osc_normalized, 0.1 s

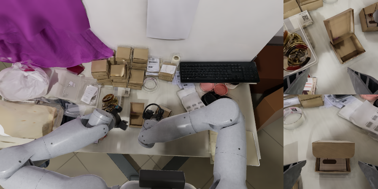R 387 -38 90, 56 -26 -79, -42 -91 0, 82. L 346 167 129, 35 -21 -91, -50 -87 1, 60. Camera 48 53 1190, 38 1 -93, 4 -100 1

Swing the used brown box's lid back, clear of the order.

[0.034, -0.011, -0.004, -0.004, -0.017, 0.007, -1.00, 0.000, 0.000, 0.000, 0.000, 0.000, 0.000, -0.46]
